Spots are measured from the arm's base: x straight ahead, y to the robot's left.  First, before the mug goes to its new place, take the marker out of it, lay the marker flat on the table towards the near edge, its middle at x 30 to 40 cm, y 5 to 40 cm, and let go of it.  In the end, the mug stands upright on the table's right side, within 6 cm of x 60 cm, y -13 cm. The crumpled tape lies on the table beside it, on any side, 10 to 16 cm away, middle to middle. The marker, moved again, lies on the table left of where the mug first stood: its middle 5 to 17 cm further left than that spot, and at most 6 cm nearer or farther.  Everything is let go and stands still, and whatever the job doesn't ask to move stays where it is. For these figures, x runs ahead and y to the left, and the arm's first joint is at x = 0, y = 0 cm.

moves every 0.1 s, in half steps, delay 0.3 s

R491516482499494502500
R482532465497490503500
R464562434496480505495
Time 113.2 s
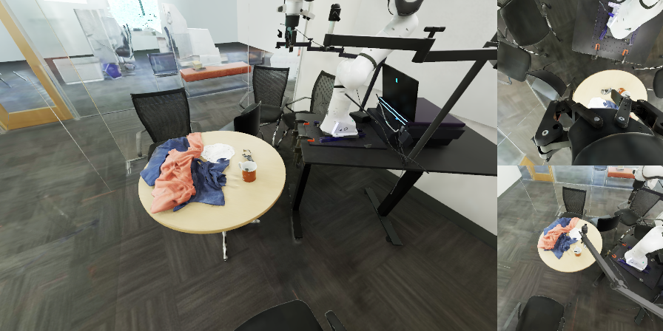C541 R557553566503600505510505401088e666493516

R451584408494472508495
R444600389494466508492
R440608381492462509500
R440612378492460509493
R439612380490460510500
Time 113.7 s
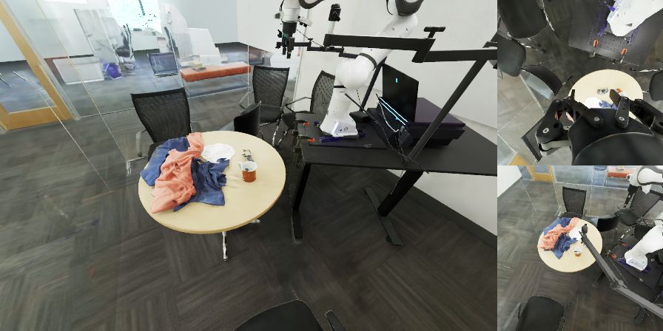C541 R550566553500600503522502403081e665493518

R437614381491460508494
R435614384491460508500
R435614384491460508492
R432614384491460508500
R432616384492460506494
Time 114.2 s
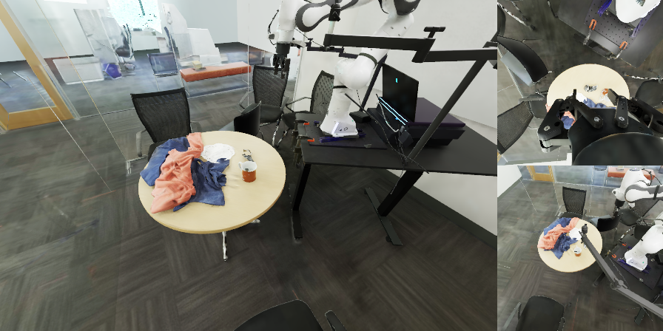C541 R540584532495600498542500409072e659491521

R430616383492460506500
R429618385492462506494
R426620385492462506500
R425620387494460508493
R424620388495460506500
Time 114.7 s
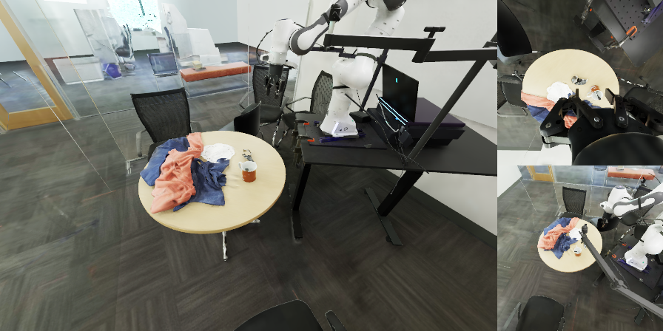C541 R529605509492599490563498422065e641488521

R418620389495460506493
R411620388496460507500
R409624387495460509493
R408626385495460509500
R411632388495458509492
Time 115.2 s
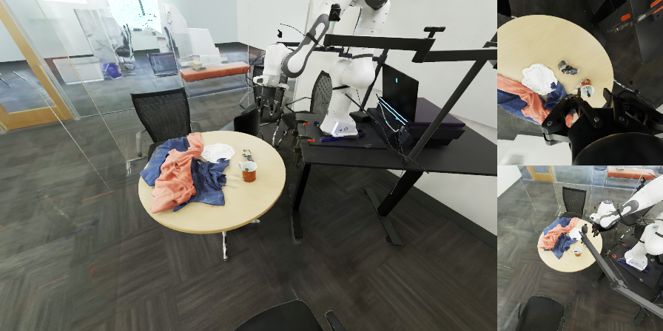C541 R520625487491598482579496439053e616489512

R412636389494456511500
R416642397495464509500
R420648408494474508500
R430636427496486505500
R440624443496492505500
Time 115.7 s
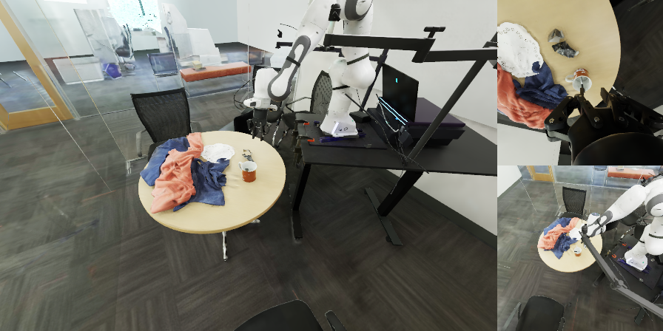C541 R509650464492597476593498462046e589502497

R451594462496496505500
R458568473496498505500
R464536484496498505500
R470514489498498506500
R475502492498498506500
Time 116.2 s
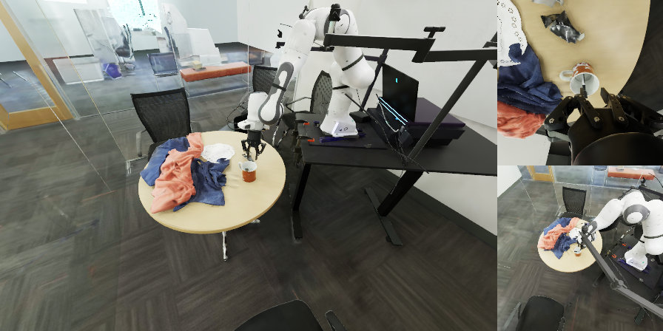C541 R504670456493597475594498466046e575516491

R479496493
R481498495
R483498496
R487500497
R491502498
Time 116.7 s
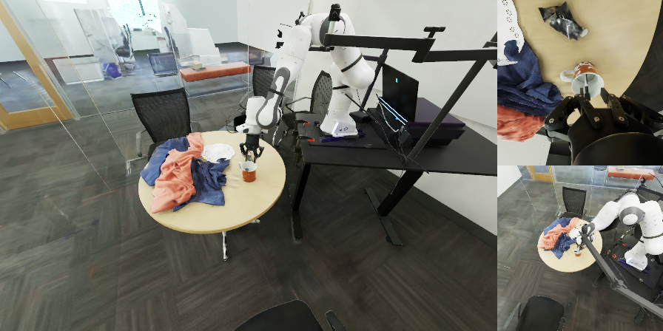C541 R502671455492597475594499466046e572519490

R496504499
hold
hold
hold
hold
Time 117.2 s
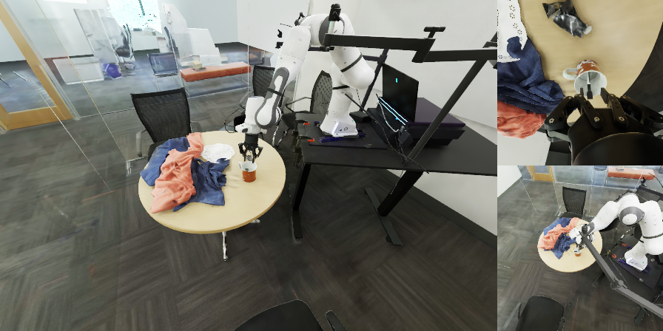C541 R500671454491596474594500467046e572520490

hold
hold
R499518494500494500479
R496540489500486500479
R494558485500488500482
R493570484500492500492
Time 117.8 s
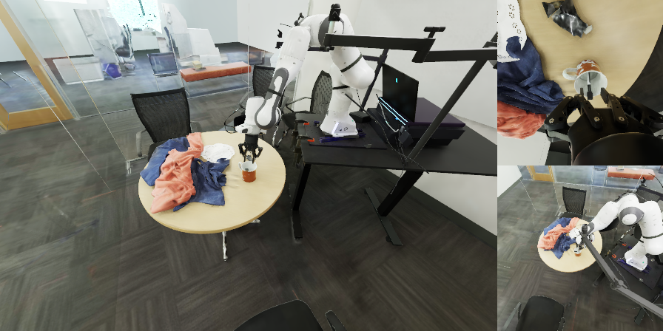C541 R500671454491596474595500468043e571521490

R491566485
R490558487
R490542490
R489528491
R491520492
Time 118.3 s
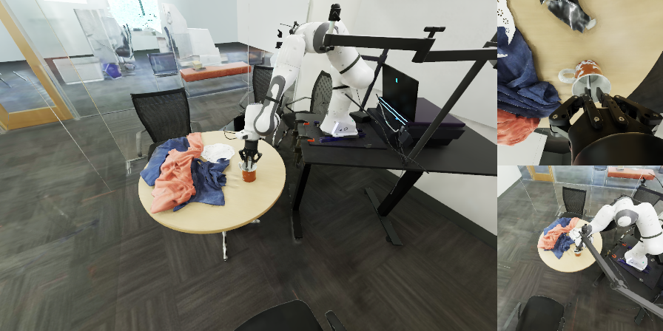C541 R500681452493596474596500472025e567527490

R492514494
R494510498500498500492
R496506499500498500492
R497502500500498500477
R497500500500498500483
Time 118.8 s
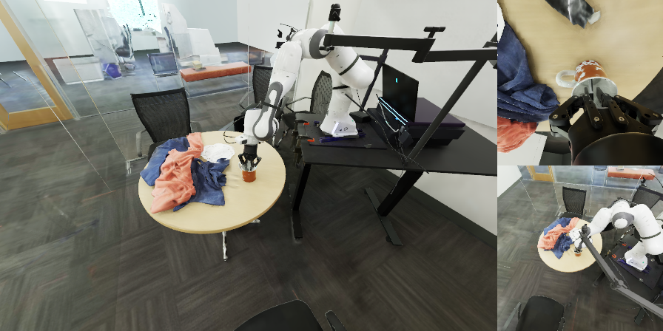C541 R499685450492596474596500472020e565532489

R500498500500498500486
R500498500500498500490
R500476497501498498490
R498452493501498498490
R499410492504498498490
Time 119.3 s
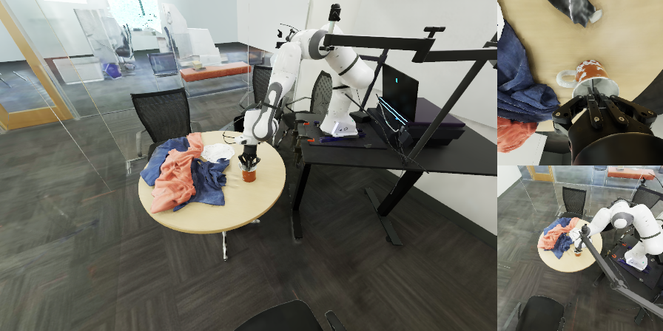C541 R499685450492596473596500472010e565531489

R503372490508500496490
R522346502518502491490
R545336514525504489490
R574368530526504488490
R595408542523506488490
R596448548520506488490
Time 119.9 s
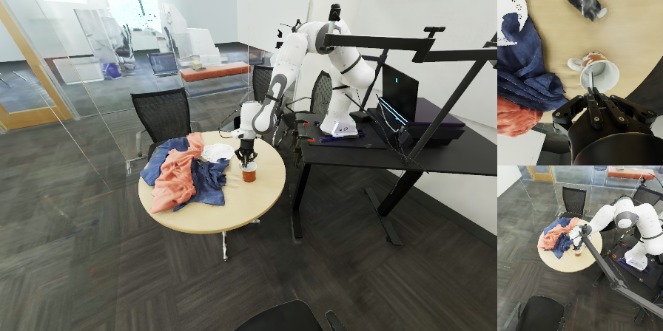C541 R494669448492597478597502475010e572523486

R586472550516508490490
R564482539512508492490
R545484527508506494490
R532482518505506494491
R526480516504506495491
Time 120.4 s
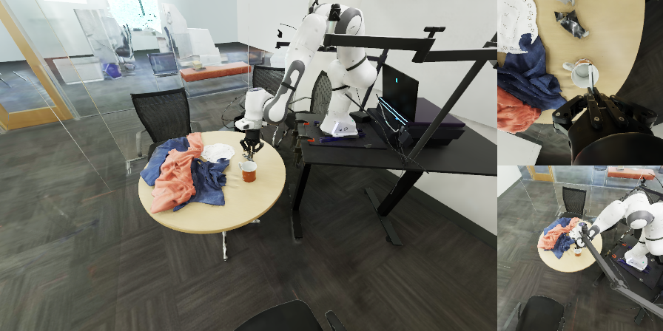C541 R504659452495599487597502475010e583512483

R524480515504506495491
R525480513504506495491
R524482509503506497491
R517486504
R512492502
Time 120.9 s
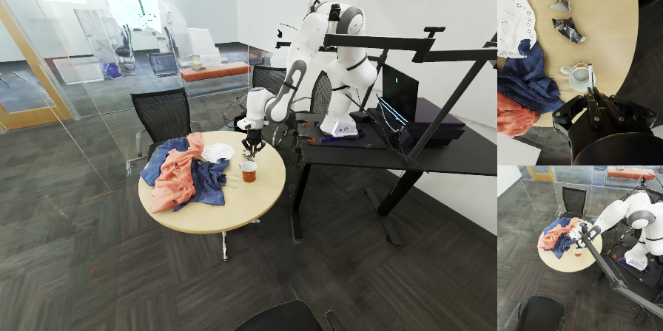C541 R506658454496599489597501474010e585510483

R504498501
hold
R496504502
R494506501
R496504499
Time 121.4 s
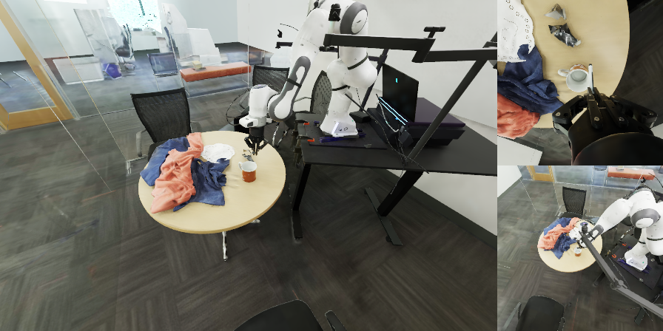C541 R509656454497599490596500472010e587508484

R496504499
R496504499
R496504499
R496504499
R496504499
R496504499
R496504499
R496504499
R494504498
R494504498
R494502498
R496502499
R518514507511498496491
R539528516525498492491
R572548528544500487491
